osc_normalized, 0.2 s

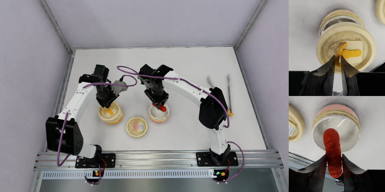R 254 -25 113, 5 6 -100, 59 -81 -2, 27. L 257 241 119, 14 -24 -96, -83 -55 1, 9. Camera -172 36 968, 49 2 -87, -1 -100 -2

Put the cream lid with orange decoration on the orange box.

[0.002, -0.008, -0.012, -0.002, 0.001, -0.001, 0.82, -0.002, 0.001, -0.009, -0.001, 0.003, 0.004, 1.00]
